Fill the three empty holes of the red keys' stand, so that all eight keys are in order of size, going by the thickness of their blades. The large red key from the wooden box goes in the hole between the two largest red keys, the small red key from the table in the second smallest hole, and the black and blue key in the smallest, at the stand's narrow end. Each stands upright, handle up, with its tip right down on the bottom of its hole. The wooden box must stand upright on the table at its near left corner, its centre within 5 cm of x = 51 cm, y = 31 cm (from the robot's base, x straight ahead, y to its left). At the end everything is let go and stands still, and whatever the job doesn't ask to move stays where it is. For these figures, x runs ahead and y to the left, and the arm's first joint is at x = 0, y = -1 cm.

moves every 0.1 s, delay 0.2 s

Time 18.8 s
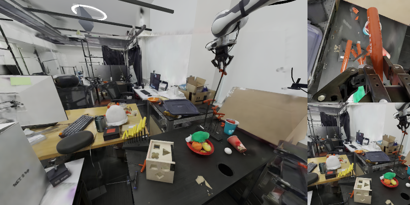C520 R626507441533594506559484421019e630437320

R495496508507501484490
R495499509507501484490
R497501509505501488490
R499502508504501492490
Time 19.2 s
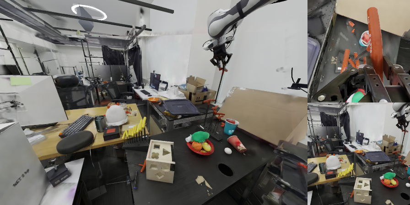C520 R625504441545589511557481420019e628437319

R500501507503502495490
R502499507503502496490
R501498507503502497490
R499499507503501497490
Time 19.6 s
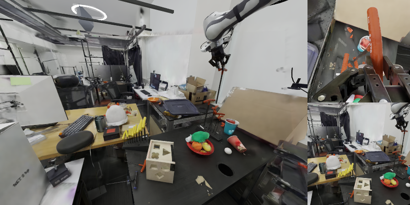C520 R625505442550586512556479420019e626438320

R498500506502501497490
R497501505
R498501503
hold
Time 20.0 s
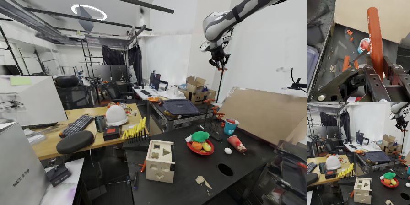C520 R625504443552584513554479419019e625438320

hold
R502499499
R502499499
hold
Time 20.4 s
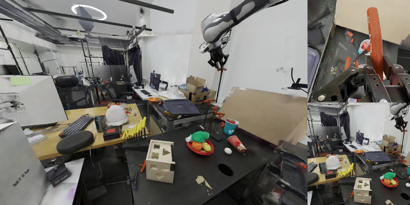C520 R624505444554583514554479418019e624439321

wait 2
R499508498
R498517498
R498525498
R497532498501499500490
R494534499
